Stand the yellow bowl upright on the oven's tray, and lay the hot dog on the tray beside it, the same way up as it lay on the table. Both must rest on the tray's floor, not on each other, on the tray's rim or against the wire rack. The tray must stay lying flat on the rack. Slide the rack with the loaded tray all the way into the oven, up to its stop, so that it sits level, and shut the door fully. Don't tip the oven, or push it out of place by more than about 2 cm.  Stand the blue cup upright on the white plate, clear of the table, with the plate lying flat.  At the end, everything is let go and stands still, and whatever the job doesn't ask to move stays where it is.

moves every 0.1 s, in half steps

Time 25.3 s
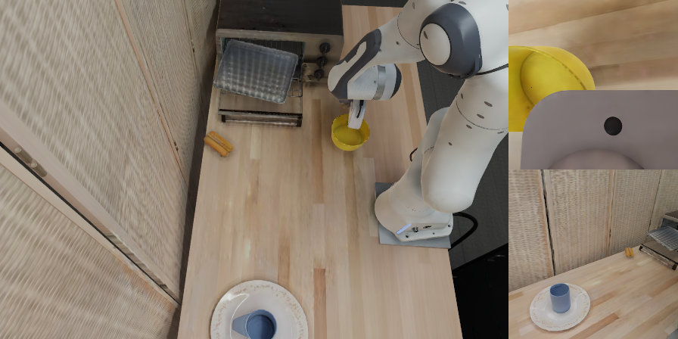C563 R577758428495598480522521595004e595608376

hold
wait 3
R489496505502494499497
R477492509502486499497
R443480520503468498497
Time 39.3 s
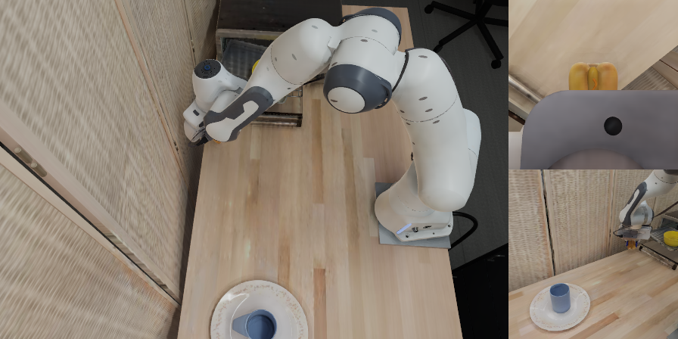C563 R469760423498600502423500436046e552634380

R557352639506586501490
R561376648507596502490
R557398649505602504490
R548408648505604504490
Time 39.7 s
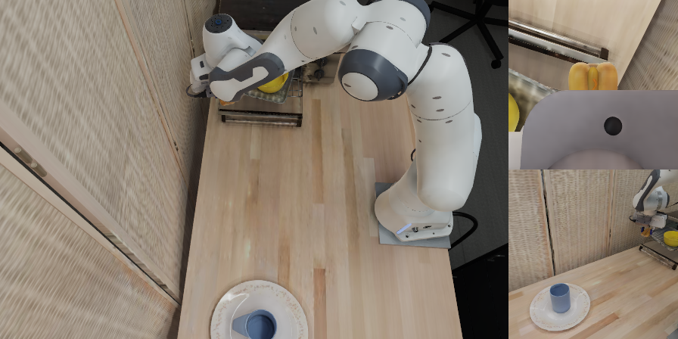C563 R478742447499600509402501480046e559627382

R540428639504594505490
R531444631502586506490
R517488601499560506490
R505530575498538504490
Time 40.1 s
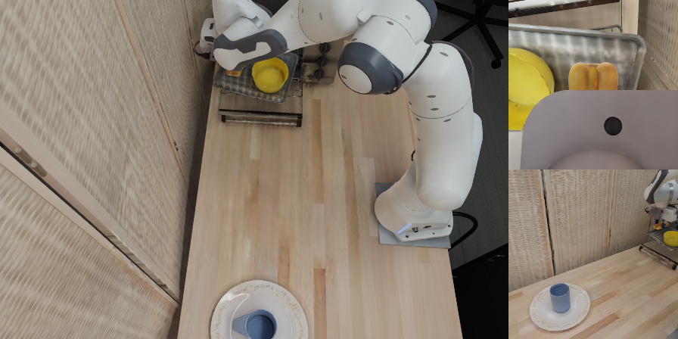C563 R484734467501599513402499520046e560628385

R494560549497518502490
R488570534496508501490
R482558523497504502490
R482540516496502505490
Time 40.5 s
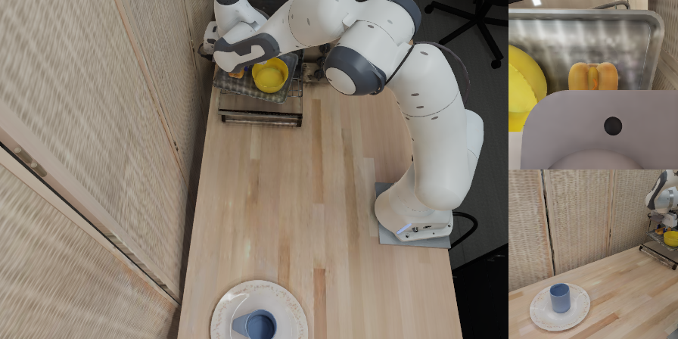C563 R485744472504599512403501525046e556634389

R481524509498502507490
R483512500498502507490
R485508496498500507490
R485510493496502505490
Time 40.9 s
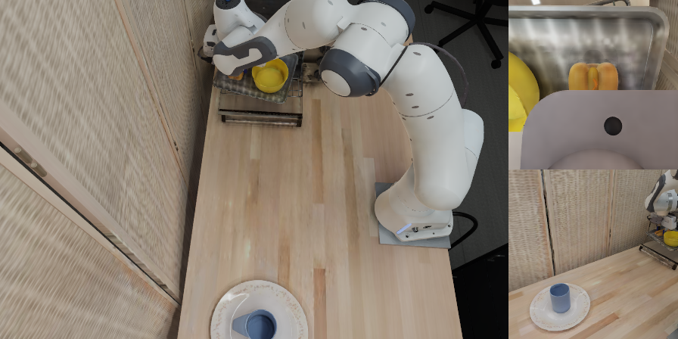C563 R485747473504599513403500525046e555637390

R487510492496502505490
R488510494496502505490
R488510494496502505490
R488510494496502505490
R488510494496502505490
R488510494496502505490
R489510495
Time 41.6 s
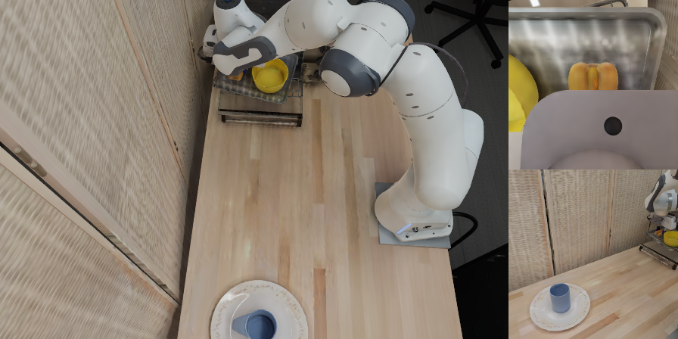C563 R484747473503599512403500526046e555637390

R489510495
R492508499
R492508499
R492508499
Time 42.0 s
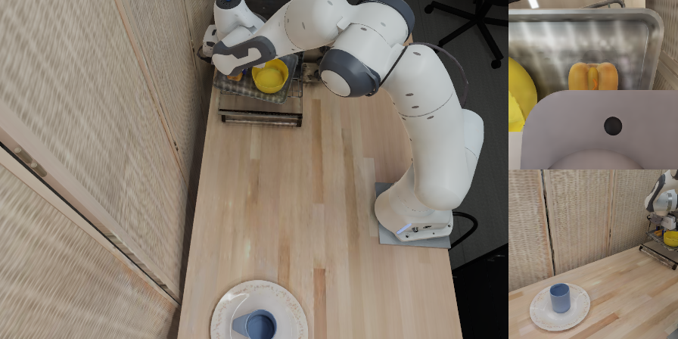C563 R484747472503599512404499526046e554637390

R493508500500498503514
R493508500500498503509
R494508499500498503507
R496502501
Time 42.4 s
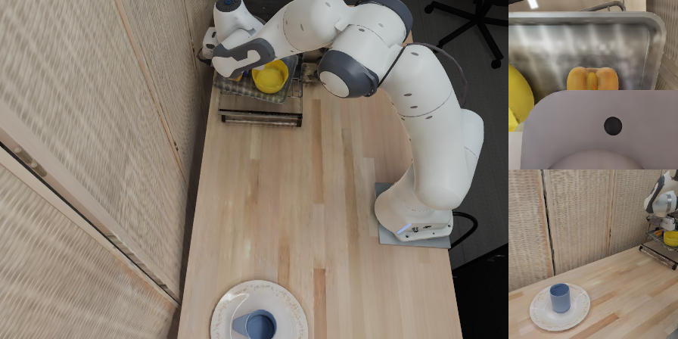C563 R484750472502599512403499526055e554638391

R497494502
R497488502
R494462492
R491436481
R494416435501492502500
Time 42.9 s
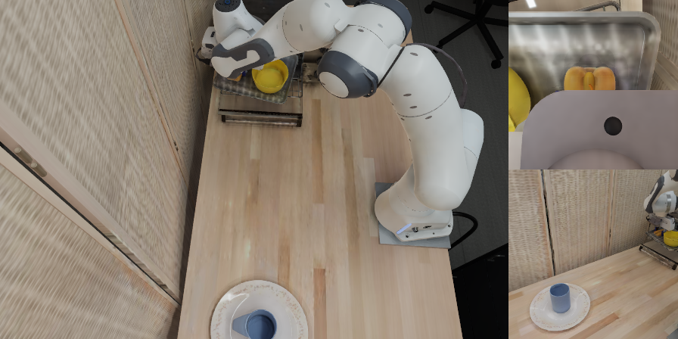C563 R482748472501599513403498525055e554637390

R500402388503486498500
R517424337508476494500
R536450305511470492500
R558490302514468492500
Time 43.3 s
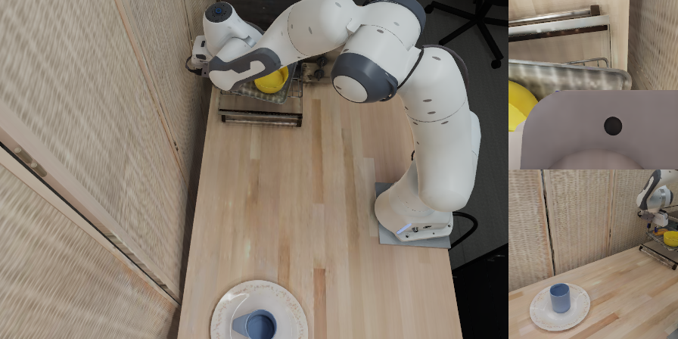C563 R477740453500599517401498514055e557629381

R576522313517470493500
R592552371514478495500
R596572425510486497500
R597578476508494497500
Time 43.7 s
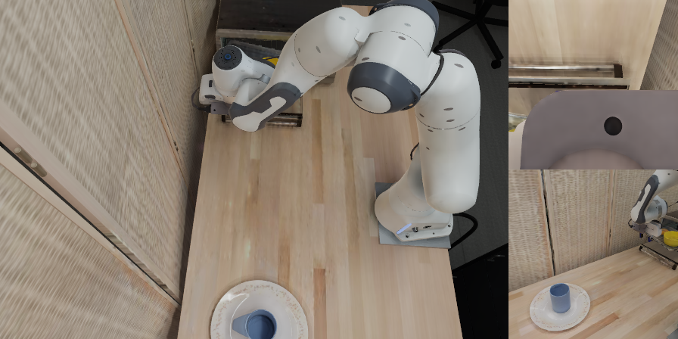C563 R485750433500597522400500503055e560623373

R593578509509498499500
R580554535506500498500
R567534550
R555512552
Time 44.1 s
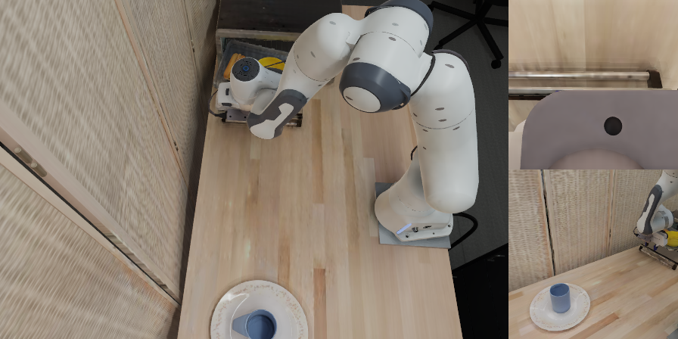C563 R496760437501597524400500505055e558625375

R547496550504496499500
R542488541504492499500
R540488531503492498500
R542490527503492498500
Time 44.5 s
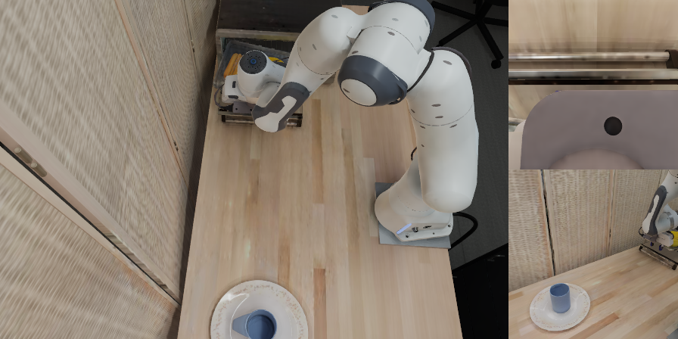C563 R500760444501597526400499505055e559626378

R543490525503492498500
R546490526503492498500
R548488529503492498500
R550488531503492498500
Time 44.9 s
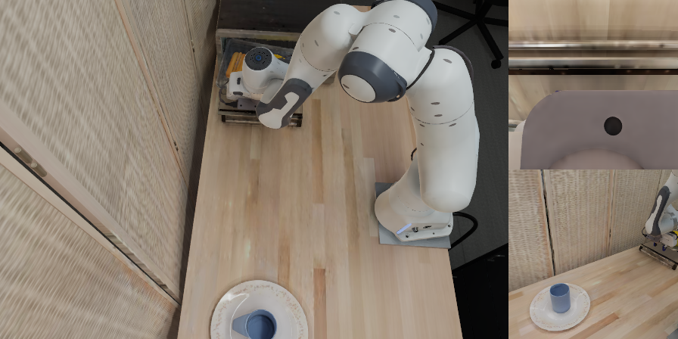C563 R503760448501596526400499505055e560626380

R550488531503492498500
R545486531503494498500
R540484535506494498500
R533482555510494497500
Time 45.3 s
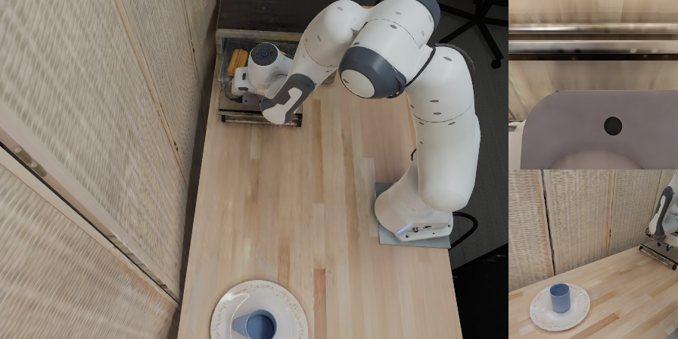C563 R507760453501596528400499505055e561626382

R527480574516494498500
R523482592520494497500
R518484603522494496500
R513486609524494495500
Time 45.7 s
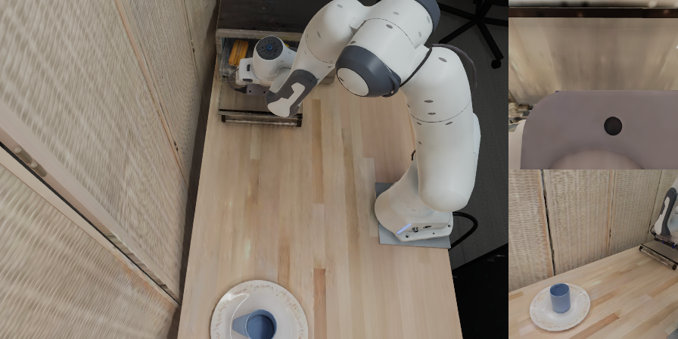C563 R509757464500594535400499504055e560627383

R509488610524496495500
R506488607524496495500
R505488602525496497500
R504490586522498496500
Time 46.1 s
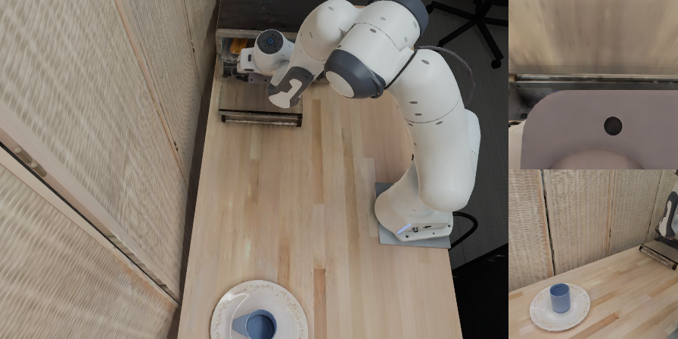C563 R510756478500590544400499503055e556632386

R503490572518498497500
R502490553513498498500
R502488540510498497500
R503488535506498498500
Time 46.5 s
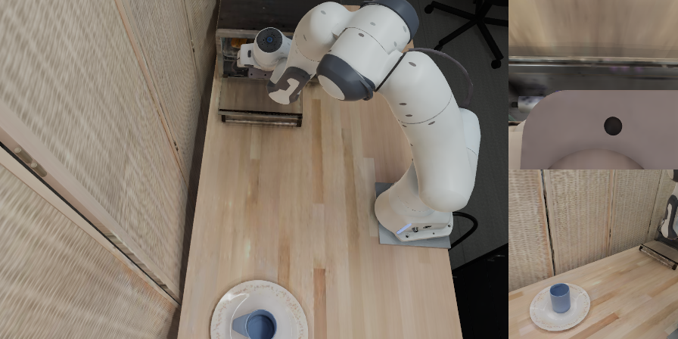C563 R510757484501588548400500502055e554636388

R505486534
R506486532
R506488532
R505488531
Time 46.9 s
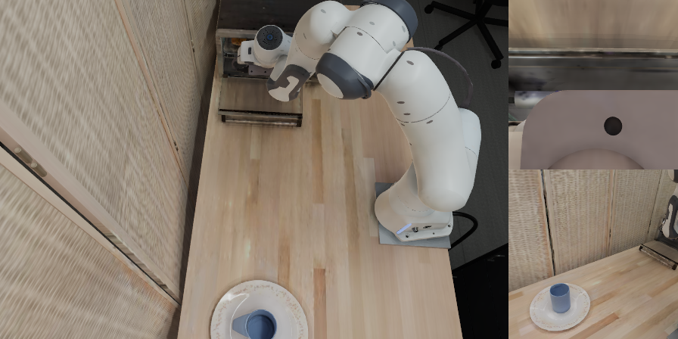C563 R510757488501587549400499503055e554637389

R505488531
R503488525
R505488521
R505486521504496495500
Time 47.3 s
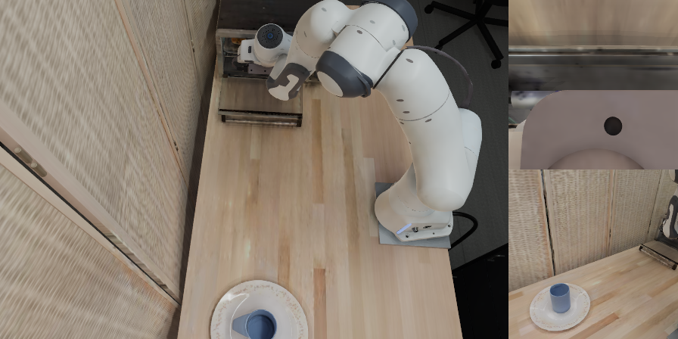C563 R510757489500587549400498503055e554637391

R507484520504496495500
R507484520504496495500
R507484520504498495500
R507484520504498495500
R507484520504498495500
R506482491504498495500
R504480465504498495500
R497480411504512505500
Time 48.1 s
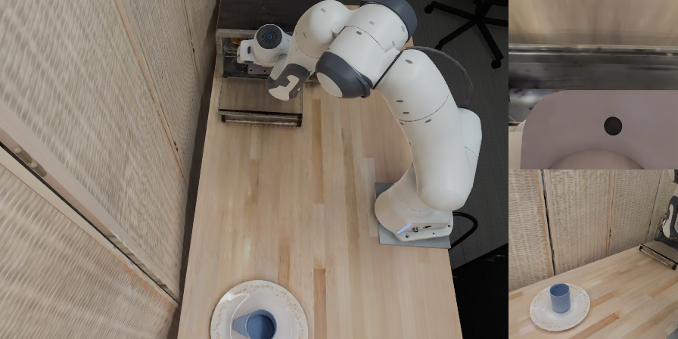C563 R509757488500587550400499503055e553637388

R491482358503530515500
R485488327504556532464
R483490317503576545464
R489490335501590556478
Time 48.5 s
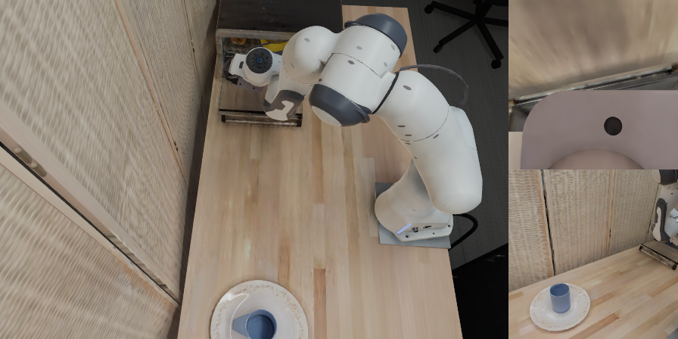C563 R503757468501585552406483529021e548636372

R492490360501596559500
R497494381502598560500
R497498394504600559500
R496502399505600558500
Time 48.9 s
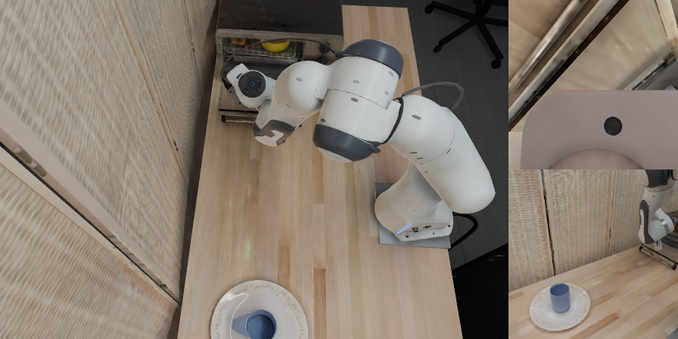C563 R497757448500586552440458568020e546636354

R496504399507602557500
R496518406508596551500
R499528417507590547500
R507546452506564532500
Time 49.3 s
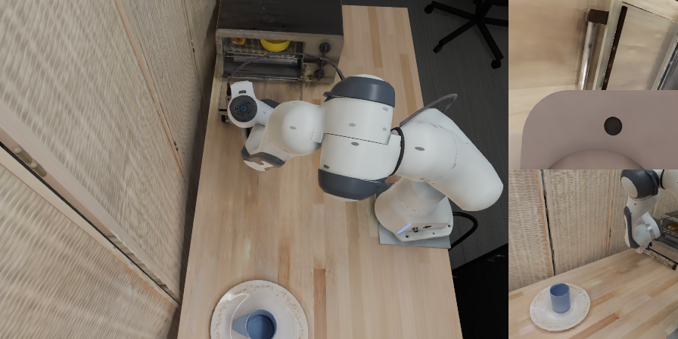C563 R493760433500585553490448585020e544641339

R517558485506540518500
R520554510505522506500
R515546521502512503500
R509532523502508503500
